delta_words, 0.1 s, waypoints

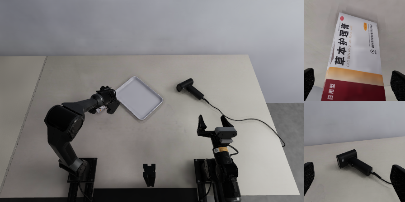R 267 746 308, -8 13 99, 98 17 6, 100. L -304 866 461, -52 80 30, -47 2 -88, 99. Camera 956, 0 88 47, 100 0 0

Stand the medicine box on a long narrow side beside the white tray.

L left 4 down 2 near 7 tipnear 6 ccw 12 tipright 11 open 1
